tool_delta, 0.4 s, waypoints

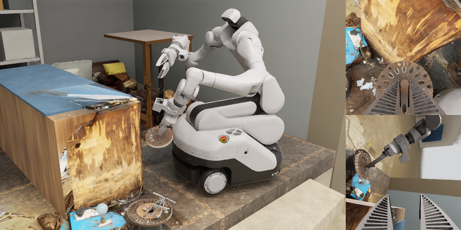R -71 418 1839, -36 34 -87, -13 -94 -31, 64. L -70 681 1628, -39 79 47, 15 -44 88, 17. Base. Camera 1133, 0 34 94, 100 0 0

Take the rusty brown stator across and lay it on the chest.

R500500500500500500501 L582593427495494522483 B500500500
